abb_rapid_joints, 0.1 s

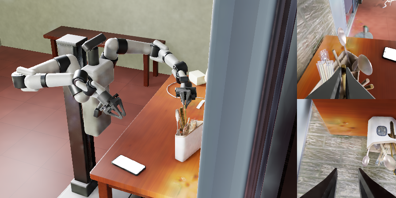R joints -132 111 -109 -138 -73 -43 -27, 333 -259 253, 78 -2 -63, -3 100 -7, 29. L joints -66 44 -54 -102 58 18 -32, 563 -51 247, 28 -88 -38, -96 -25 -11, 6. Torso joints 480. Base. Camera 1038 -1512 1133, -36 80 -49, 91 42 0
T_ROB_R: MoveAbsJ [-132.1,111.4,-109.2,-138.1,-73.1,-42.8,-26.8], vmax, fine, tool0;
T_ROB_R: g_MoveTo 28.7;
T_ROB_L: MoveAbsJ [-65.7,43.7,-53.7,-102.1,58.3,17.5,-31.7], vmax, fine, tool0;
T_ROB_L: g_MoveTo 6.5;
Set_torso [480.0];
Set_base [0.0,0.0,0.0];

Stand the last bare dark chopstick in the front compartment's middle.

T_ROB_R: g_MoveTo 28.9;
T_ROB_L: g_MoveTo 15.4;
